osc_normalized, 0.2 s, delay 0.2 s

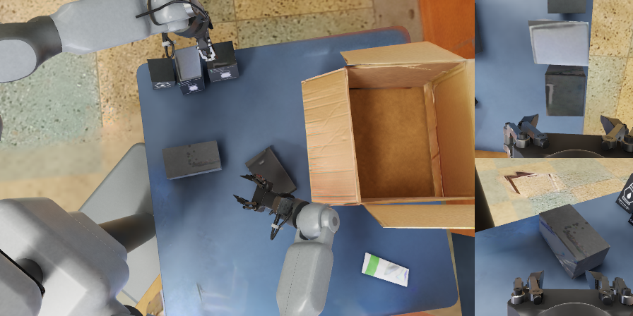R 399 -215 163, -19 67 -71, 94 34 7, 61. L 665 94 273, 19 -18 -96, 66 75 -1, 89. Camera 386 -208 1438, 6 4 -100, 63 -78 1

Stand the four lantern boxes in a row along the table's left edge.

[0.075, 0.097, -0.083, -0.054, -0.013, 0.091, -0.34, 0.000, 0.000, 0.000, -0.004, 0.001, 0.002, -1.00]
